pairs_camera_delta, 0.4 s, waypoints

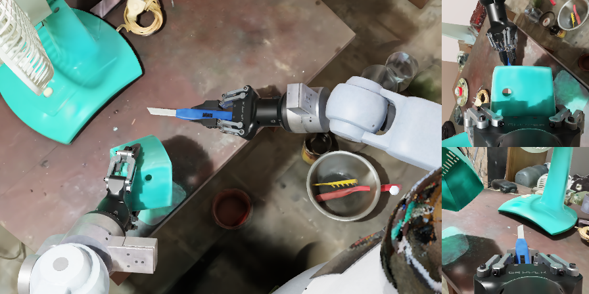R -45 -58 1256, -89 1 46, 9 -97 20, 21. L -131 37 1125, 19 -45 87, -2 89 46, 91. Camera 1218, 0 -34 -94

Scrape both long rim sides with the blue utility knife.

R: position x=-1 y=+11 z=-20 rotation rx=+9.8 ry=-2.4 rz=-14.7 grip=-21 | L: position x=+0 y=+0 z=+0 rotation rx=+0.0 ry=+0.0 rz=+0.0 grip=-41
